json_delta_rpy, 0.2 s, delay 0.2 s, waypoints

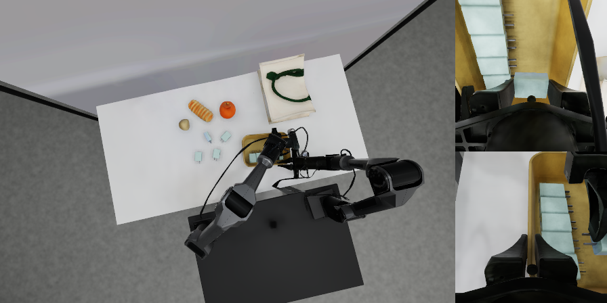R 230 -127 63, 12 78 -61, 99 -11 5, 8. L 332 -120 80, 6 -28 -96, 99 -10 9, 47. Camera 291 124 895, 6 -1 -100, -20 -98 -1

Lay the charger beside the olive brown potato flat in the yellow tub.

{"right": {"position": {"x": -0.3, "y": -0.8, "z": 0.8}, "rotation": {"roll": 0.0, "pitch": 0.4, "yaw": -0.5}, "grip": 0.02}, "left": {"position": {"x": 2.0, "y": -10.4, "z": -10.2}, "rotation": {"roll": -0.1, "pitch": -1.0, "yaw": 0.1}, "grip": 0.41}}
